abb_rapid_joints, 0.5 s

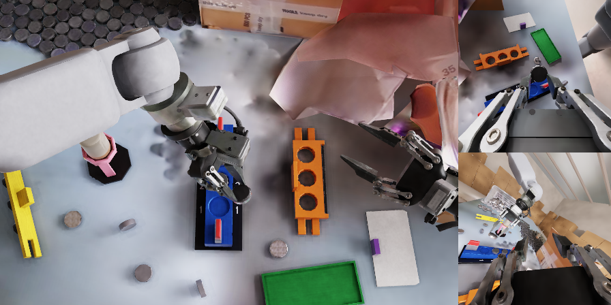R joints -38 -21 -48 131 1 41 39, 336 -193 325, 68 73 0, 53 -50 69, 55. L joints 134 64 -89 -94 -57 8 63, 340 -15 185, -43 -37 -83, -81 57 16, 33. Camera 118 44 1002, 34 -7 -94, -20 -98 0
T_ROB_R: MoveAbsJ [-37.7,-20.9,-47.9,131.3,1.5,41.1,39.4], vmax, fine, tool0;
T_ROB_R: g_MoveTo 55.1;
T_ROB_L: MoveAbsJ [134.3,64.2,-89.0,-93.8,-56.9,7.8,63.1], vmax, fine, tool0;
T_ROB_L: g_MoveTo 33.3;

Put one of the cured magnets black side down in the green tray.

T_ROB_R: MoveAbsJ [-34.2,-18.4,-54.1,130.1,-23.0,39.3,50.3], vmax, fine, tool0;
T_ROB_R: g_MoveTo 54.7;
T_ROB_L: MoveAbsJ [146.3,62.0,-95.3,-81.3,-79.6,4.2,75.4], vmax, fine, tool0;
T_ROB_L: g_MoveTo 0.0;
